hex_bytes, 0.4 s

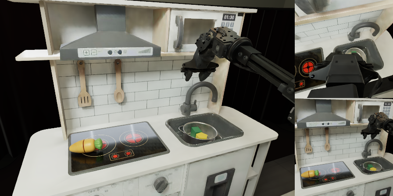R 143 145 537, -7 76 65, 99 -1 11, 33. Camera 351, 1 38 93, 100 -3 0

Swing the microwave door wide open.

A486B155C7D9AE38205D3
